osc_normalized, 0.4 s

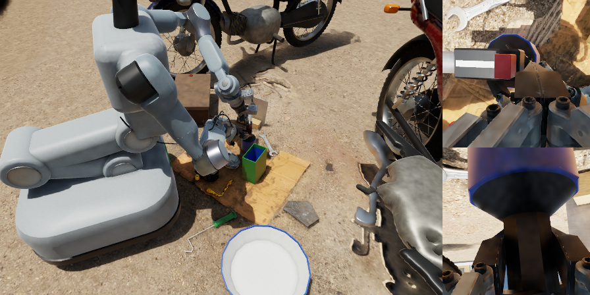R 508 105 120, 79 26 -56, -28 96 5, 33. L 476 60 217, 41 2 -91, -40 -90 -20, 0. Camera -20 -871 1109, 24 66 -71, 94 -35 0

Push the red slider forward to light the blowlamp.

[0.000, 0.000, 0.000, 0.000, 0.000, 0.000, 1.00, -0.001, 0.002, -0.077, 0.000, 0.000, 0.000, 1.00]
